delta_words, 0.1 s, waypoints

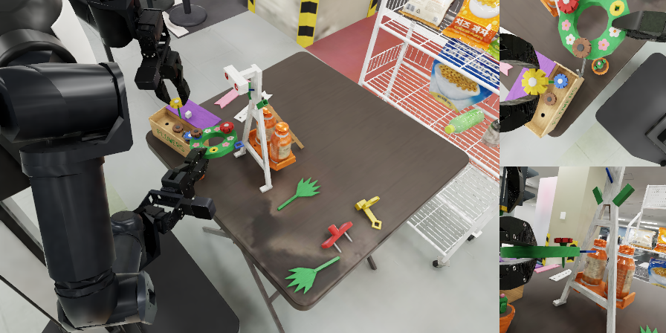R -126 812 699, 40 12 91, 16 97 -20, 16. L -212 751 840, 9 99 10, -99 7 16, 40. Camera 820, 0 78 63, 100 0 0

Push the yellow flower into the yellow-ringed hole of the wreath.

R right 0 tipaway 0 close 16 L right 68 up 39 near 84 tipnear 4 cw 9 tipright 5 close 40
